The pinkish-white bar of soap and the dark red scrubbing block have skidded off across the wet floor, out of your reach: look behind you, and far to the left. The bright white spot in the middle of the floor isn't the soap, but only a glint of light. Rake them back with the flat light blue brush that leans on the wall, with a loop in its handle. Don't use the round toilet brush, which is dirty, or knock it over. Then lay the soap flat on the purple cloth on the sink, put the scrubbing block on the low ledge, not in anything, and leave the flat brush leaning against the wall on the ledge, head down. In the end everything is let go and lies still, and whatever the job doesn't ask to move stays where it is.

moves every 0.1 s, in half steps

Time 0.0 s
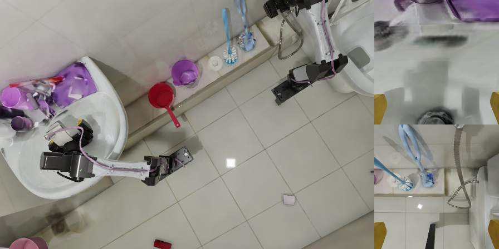C580 R544778395476589538584500554094 L349749271454555569584502554095

R491522499505498503500 L506470501507494504500
R484544500511496509500 L511440502514488508500
R483546497511496509500 L512432503515486511500
R474540501520492514500 L521414503519486516500
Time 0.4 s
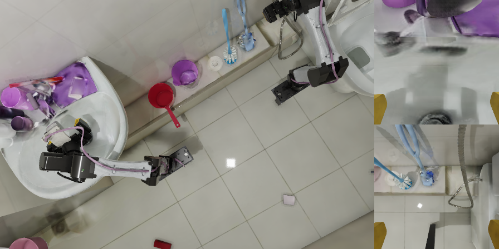C580 R544787394476589539584500554094 L349744271449552569581500559095

R464538507527490518500 L531406507523486516500
R466536506522492518500 L531414507521488515500
R464534509522492518500 L544422524519496516500
R461532515525492521500 L556432539517502515500
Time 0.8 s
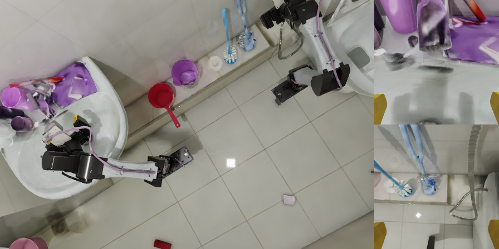C580 R541796393470584545582499557094 L353734273444543571579499562095

R462542510523492520500 L560438549517506515500
R460540509522492522500 L563446551515508514500
R458534512524490523500 L564458549514510513500
R457534514525490524500 L564470553513514510500
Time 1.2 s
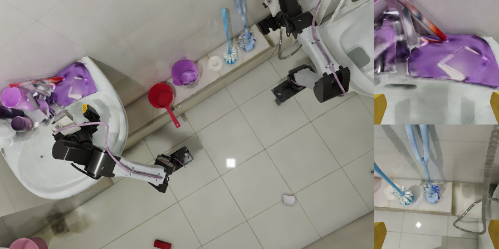C580 R537807393463579549580500560094 L365728283449535579584500554095

R465516512523492520500 L542478536509508508500
R466514515520492521488 L544478532509508508500
R465516517520492521488 L552478535510510506500
R463534511520492521493 L570480543512516507500
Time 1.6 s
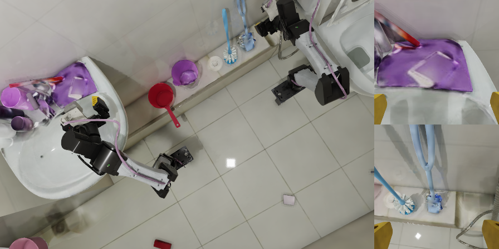C580 R535813394458574553579500562083 L372728290455533583588499548095

R470524508515494518500 L554476527512510507500
R469522510515492518492 L549478527512508507500
R469522514517492519492 L552480535510508506500
R468544511512492519495 L561490550509514505500
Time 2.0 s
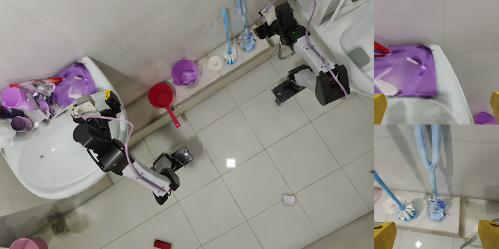C580 R532823394453569555577502564075 L385727298465530589593498537094

R472548509510492518493 L559492553507512504492
R472536512513492517493 L551494551506508501492
R473522514517494519500 L548496553506506501500
R477506516516494516500 L526494538506500501500
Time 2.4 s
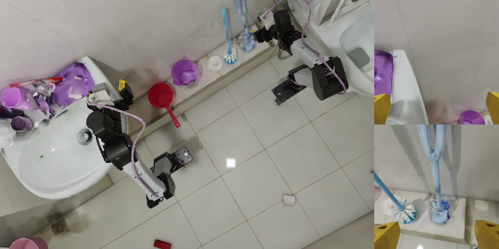C580 R531832394449566555576503565069 L396728306476530592596498526087

R478506515514494515493 L527502541504500500495
R480508514514494515493 L534506545502502501495
R482518510513496514500 L551510555500506500500
R485516505511496513500 L538506546
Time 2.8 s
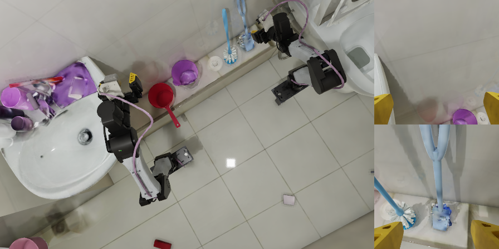C580 R529838395446562556574504567062 L405732315483533593598498519082

R483510509513496514494 L537508540502500501500
R484506512514496515494 L544508535502502501500
R484512512513496514500 L561508538504506500500
R486504508512496512500 L540502530
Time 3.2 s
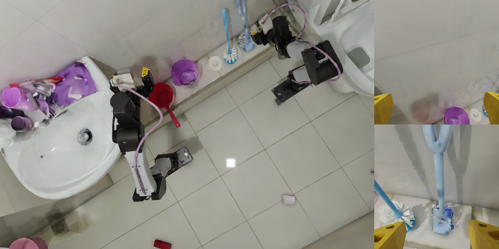C580 R528843396444560557573504568057 L416735320488535593599499513082

R487504511514496513495 L537500524504500500494
R486504513515496514495 L537496519504498500494
R488510509511496513500 L541496517506500501500
R488512509513496514495 L536496514506500501500
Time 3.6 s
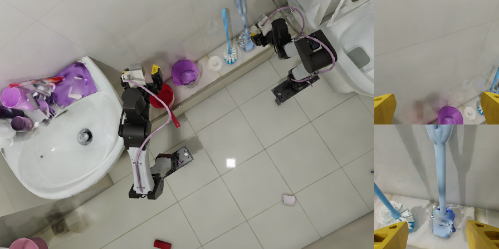C580 R527848396442557558572504569051 L423737323492535593600500509077

R486506513514496515495 L523496511504498500500
R487502511515496514500 L516492509504498500500
R489494510515498514500 L506488501506498501500
R488484512515498514500 L500482493507498500500
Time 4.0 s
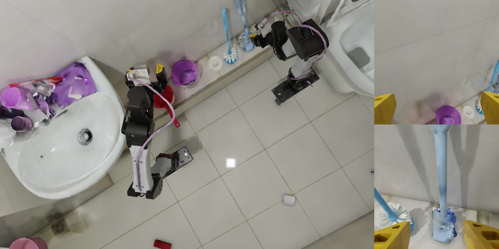C580 R526852397440554559572504570048 L426737324492536593600500508077

R489488510512498512500 L496476486509498501500
R492492507510498511500 L497474482509500501500
R494492503507498508500 L497474482509498501500
R496492500505498507500 L497476485509498501500
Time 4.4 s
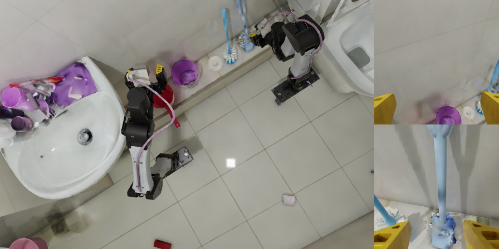C580 R525852398438550561571503570048 L426737323492535593600500508077

R496488500505498507500 L496478486507498500500
R497488501504498505500 L497480489507500500500
R498488503503500502500 L497480489506500501500
R500488504 L498480487506500501500
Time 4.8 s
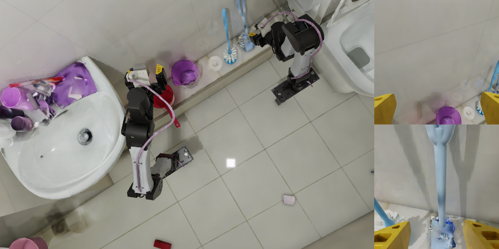C580 R525851399438548561571503570048 L426737323492535593600500508077

R500490504 L500480488507500500500
R500488504 L500480488507500500500
R499490506 L497480489507500500500
R499490506 L497480489507500500500
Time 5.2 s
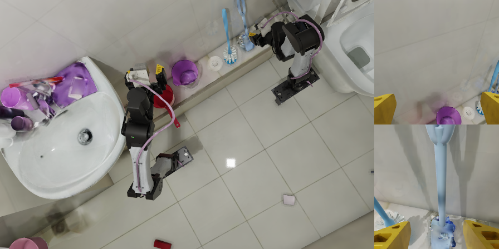C580 R525851399438549561571503570048 L426737323492535593600500508077

R499488506 L498480487507500500500
R499488506 L500480488507500500500
R499488506 L500480488507500500500
R499488506 L500480488507500500500
R499488506 L498480487507500500500
R499490506 L497480489506500501500
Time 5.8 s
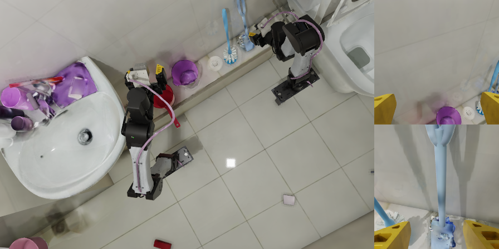C580 R525851399438549561571503570048 L426737323492535593600500508077

R500492504 L497480489506500501500
R498492503 L500480488507500500500
R497492505 L500480488507500500500
R486514520505502503500 L500480488507500500500
R475538534506502501500 L497480489507500500500
R476538533506502501500 L497480489507500500500
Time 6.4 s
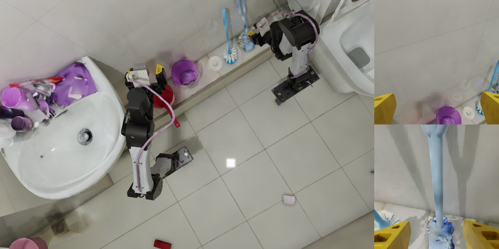C580 R524856401439550561572503569048 L426737323492535593600500508077

R472538532507502504500 L498480487507500500500
R467530536512502507500 L500480488507500500500
R462540541510502506500 L500480488507500500500
R463540536509502505500 L500480488507500500500
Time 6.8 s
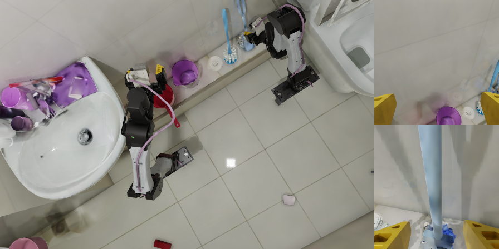C580 R520865407439550562572502569048 L426737323492535593600500508077

R467532529505502503500 L498480487507500500500
R472530521499502502500 L497480489506500501500
R480530511494502499500 L497480489506500501500
R485530505492500498500 L500480488507500500500
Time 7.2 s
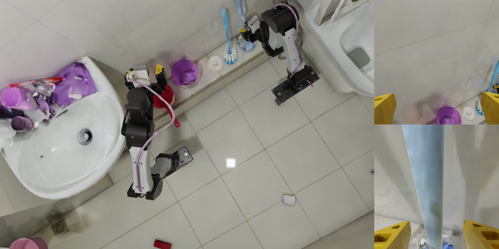C580 R515868412439547564572501569048 L426737323492535593600500508077

R487534502492500498500 L500480488507500500500
R490536497490500497500 L500480488507500500500
R493530492490500497500 L497480489507500500500
R495522488492500498500 L497480489507500500500
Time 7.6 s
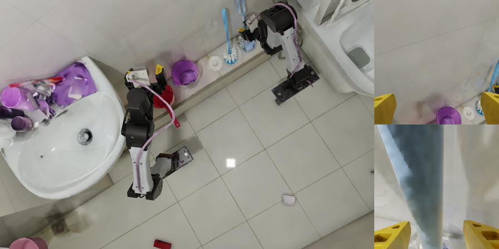C580 R514870413439548563572501569048 L426737323492535593600500508077

R498506492498498499500 L499482490506500501500
R497492494503496502500 L501484491
R497492494503496502460 L500484493
R497492494503498502460 L500484493
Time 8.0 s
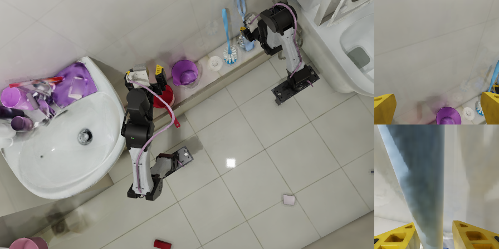C580 R514870413439549563572501569021 L426736322492534594600500508077

R497492494503498502471 L500484493
R497494494503498502487 L500484493
R496494495503498502487 L500484493
R496492495503498502487 L499484495
R496494495 L499484495
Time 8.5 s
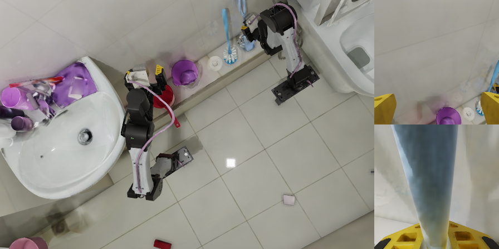C580 R514870413439549563572501569013 L426736322492534594600500508077

R496494495 L499486495
R496494495 L499488495
R496494495 L499490495
R496492495 L499490495
R496494495 L499490497
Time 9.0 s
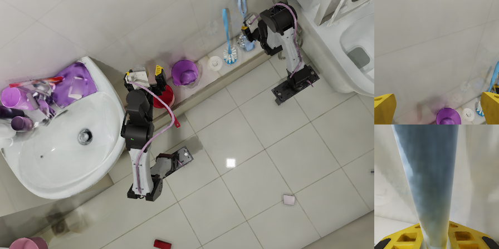C580 R514870413439549563572501569013 L426735322492534594600500508077

R495494497 L499492497
R494494499 L499492497
R495494497 L498492499
R495494497 L498492499
R497494498 L499492497
R495494497 L499492497
R494494499 L498492499
R496494500 L498492499
R496494500 L498492499
R496494500 L498492499
R504474486502496501490 L499492497
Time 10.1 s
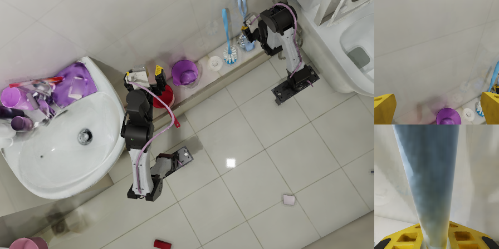C580 R514870412439549563572501569013 L426735322492533594600500508077

R513454470 L499492497
R518440450498488496490 L498492499
R518434441496480491490 L498492499
R513450445494478490490 L498492499
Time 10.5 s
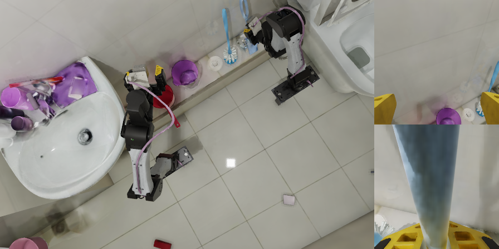C580 R517861405437550560569500573013 L426735322492533594600500508077

R519460439487478490490 L499492497
R527472435481478489490 L499492497
R519472421476482493490 L498492499
R502470413474486497490 L498492499
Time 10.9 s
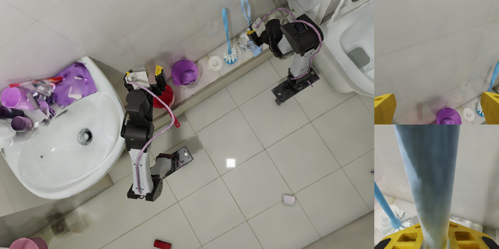C580 R519852398434552554564500577013 L426735322492533594600500508077

R496486419474490497490 L498492499
R483504414473496496490 L498494499
R477514412472504493490 L499496502500498500500
R474516413475510492490 L499498502
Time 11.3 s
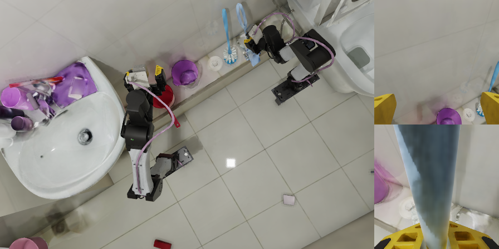C580 R515848386431556546558506581013 L426735322492533594600500508077

R476504435481518496490 L517520515492496498500
R480498456489524498490 L536546530481496496500
R481494466491528499490 L551568544474494494500
R489496480494526499490 L536566542474492494500
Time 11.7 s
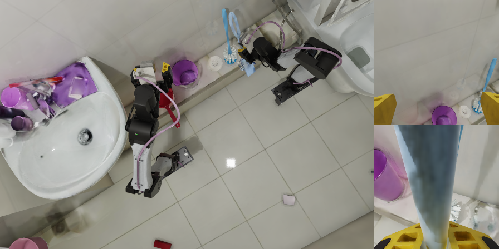C580 R507847373432559543559510580013 L433738326494538592600500507077

R492500482494528499490 L533572535473488496500
R489506480495528497490 L532568528474486497500
R481508468496526495490 L543570530474488497500
R483506481498526496490 L533564526477488496500
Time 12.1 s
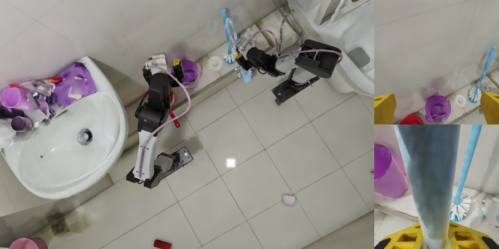C580 R504849365436562546564510576013 L440747331492549587600499509077

R480500483501530498490 L532570525476488498495
R474494480502532501490 L534572525476488498495
R467488469503530502490 L545574526476488498500
R479488485503528502490 L532562521479490500500
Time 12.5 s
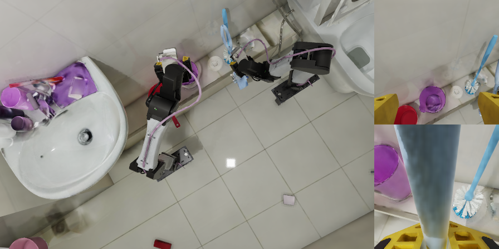C580 R498848358439562550569510572013 L447756335491557582599499512072

R479492485506532501490 L533568519479488500500
R474500480508534498490 L534570517479488500500
R461502463509534496490 L543576521479488500500
R473496479509530501490 L532566516481490501500
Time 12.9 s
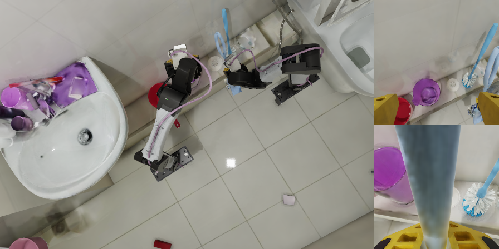C580 R491849351444561555574509566013 L454765338490564576599499514072

R477498489512532500490 L530570515480488502500
R478504490514534496490 L533570515480486502500
R465510477515532495490 L544578516480486502500
R475502483514526496490 L533570510482488503500
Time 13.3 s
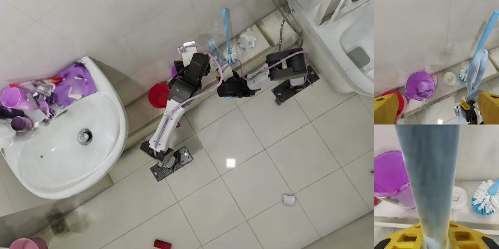C580 R483850345449560562581508559013 L462774341488569571599499517072

R485502494514526496490 L530574508481486505500
R491506499515526495490 L530572508482482503500
R485510494516524493490 L538574511482482503500
R490508494516520493490 L535580507481484505500
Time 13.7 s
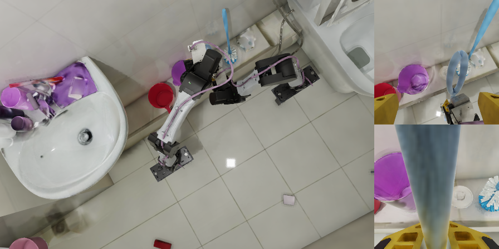C580 R478852342454559567585507553013 L468781344486573567598499521072

R499504502516518493490 L526576503483484506500
R507500508516516493490 L516562500485484505500
R510498511516512493490 L509546501490486506500
R509494512512510495490 L505540499492488507495
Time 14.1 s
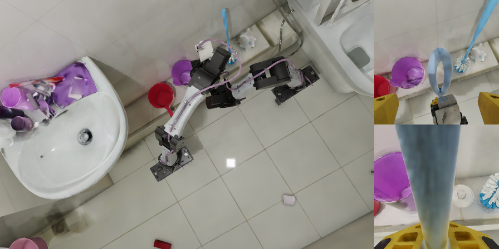C580 R475853340458558570587506548013 L474789345484577562597500525071

R509490512511508497490 L504540498492488507495
R508486514510506499490 L504540498490490508500
R505486515508506498490 L503540499490490508500
R506486513510504499490 L498536496490492508500
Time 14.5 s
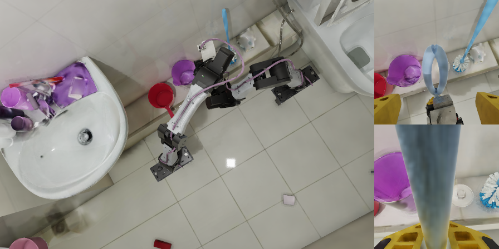C580 R475853340458558570588506548013 L476791346483578561596499528068

R505486515510504499490 L492532493492494509500
R506486513508504498490 L490520494493496508500
R508486514508506498490 L489514496494496506500
R510486515509506496490 L489510496495498504500
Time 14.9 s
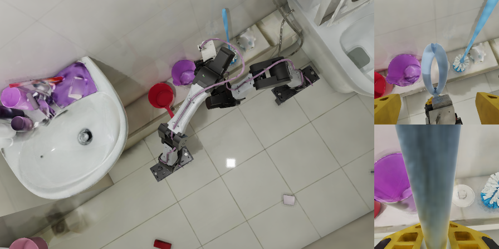C580 R475853340458558570588507548013 L476792346483578561596499528068

R510488515509504496490 L489510496495498504500
R508486514509504496490 L489512496495498504500
R508486514509504496490 L491510495
R509488512509504496490 L491510495
R509488512509504496490 L492512493
R508486514509504496490 L492512493495498504500
R510486515509506496490 L492512493495498504500
R510486515509506496490 L491512495495498504500
R508488514509504496490 L491512495495498504500
R508486514509504496490 L491512495495498504500
R508486514509504496490 L491512495495498504500
R509486512509504496490 L491512495495498504500
R508486514509504496490 L491510495
R508486514509504496490 L490538508493498505500
R508486514509506496490 L489564523488498505500
R509486512509504496490 L489578531485498505500
R508486514509504496490 L487584539486498504500
R508486514509504496490 L488586540488498505500
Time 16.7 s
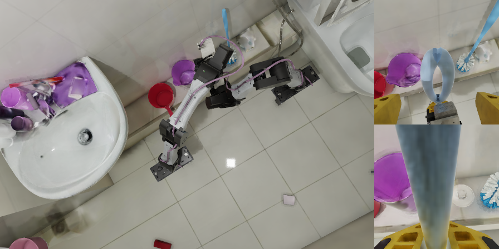C580 R475853340458558570588507548013 L474799349481580557595502530068

R508486514509506496490 L494564526491500504500
R508486514509504496490 L494556526494500503500
R508486514509504496490 L493552524495502501500
R508486514509504496490 L492548521495500501500
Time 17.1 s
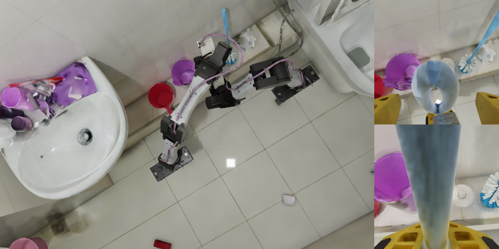C580 R475853340458558570588507548013 L473804353480580556595502530068

R506486513508504498490 L490552522494500503500
R506486513508504498490 L492550521495500501500
R508486514508504498490 L495548516495502501500
R509486512508504498490 L496542511492502502500
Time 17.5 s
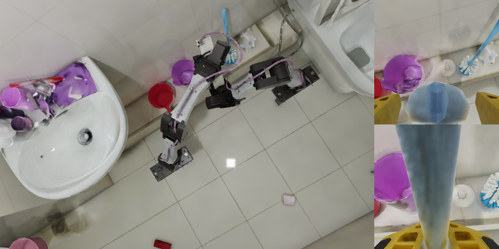C580 R475853340458558570588507548013 L472808355480580556595502530068

R509486512509504496490 L498534508494500503500
R509488512509504496490 L497514501496500502500
R508486514509506496490 L496494495499498502500
R508486514509506496490 L496492495499498502460
